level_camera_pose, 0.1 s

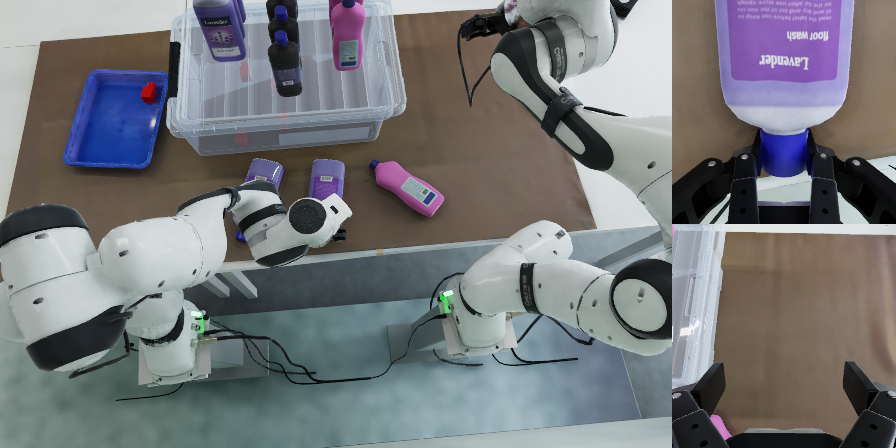R 317 733 704, -8 87 49, 99 2 12, 88. L -54 1089 365, 3 98 21, 100 -1 -10, 38. Camera 1110, -1 94 35, 100 1 0
R579683426492587549599502512088 L487772341503598521600499490038

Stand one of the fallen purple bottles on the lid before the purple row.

R579683426492587549599503512088 L487759345504593537599500490000
